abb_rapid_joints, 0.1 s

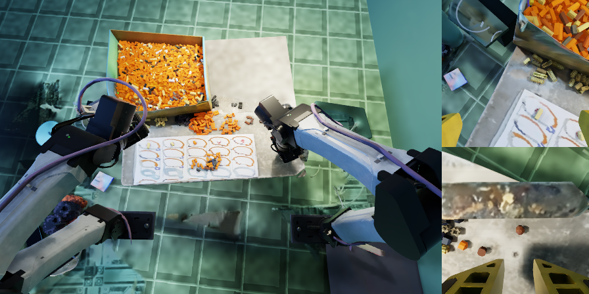R joints 34 98 57 -54 14 100, 240 -195 40, 8 -25 -97, -91 -41 3, 22. L joints -22 67 47 -52 -25 -51, 247 286 130, 42 28 -86, 55 -83 0, 94. Camera 60 -4 725, 25 2 -97, 2 -100 -1
T_ROB_R: MoveAbsJ [34.1,98.0,57.2,-53.7,14.2,100.3], vmax, fine, tool0;
T_ROB_R: g_MoveTo 22.4;
T_ROB_L: MoveAbsJ [-21.6,66.9,47.3,-51.9,-24.8,-51.1], vmax, fine, tool0;
T_ROB_L: g_MoveTo 93.9;

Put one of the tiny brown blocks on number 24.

T_ROB_R: MoveAbsJ [32.6,95.2,55.0,-52.4,16.4,98.1], vmax, fine, tool0;
T_ROB_R: g_MoveTo 22.9;
T_ROB_L: g_MoveTo 94.2;
